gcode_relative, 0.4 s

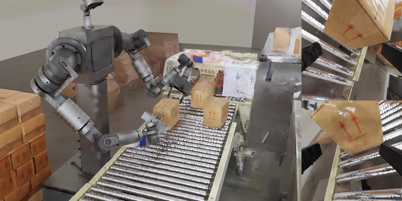R 331 124 89, -17 92 -35, 87 -3 -50, 96. L 348 447 134, -20 -69 -70, -75 -34 56, 96. Camera 937 -1678 925, -32 88 -34, 94 34 0

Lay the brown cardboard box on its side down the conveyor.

T1 G91 G1 X0.0 Y0.0 Z0.0 A0.0 B0.0 C0.0 S93.0
T2 G91 G1 X-0.4 Y0.2 Z0.3 A-0.1 B0.0 C-0.4 S91.6
